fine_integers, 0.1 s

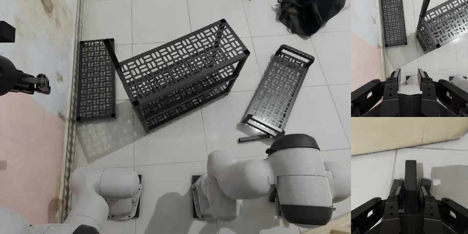R -89 -599 53, -57 -9 -82, -15 99 0, 30. L 180 279 747, 28 0 -96, 1 -100 0, 30. Camera -50 -39 1190, 35 0 -94, 1 -100 1
-8923,-59923,5330,1916,-25233,593,3007,17964,27854,74688,-31083,-84,-4429,2988

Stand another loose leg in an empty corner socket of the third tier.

-8960,-60102,5129,1931,-25225,574,0,17951,27860,74678,-31083,-84,-4430,2974
